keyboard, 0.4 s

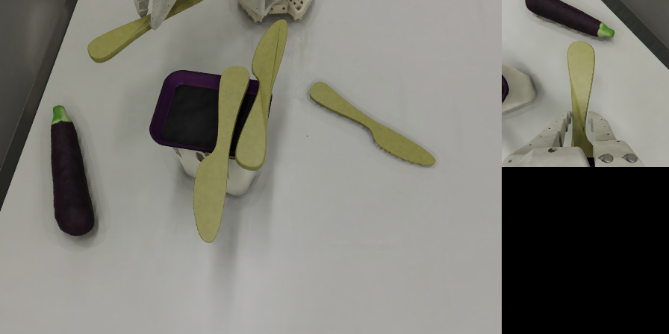R -115 360 354, -29 92 -27, -66 1 75, 15. Camera 495, -1 90 43, 100 1 0

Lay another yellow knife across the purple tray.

> d32 r18 s61 i2 q24 j2 x15
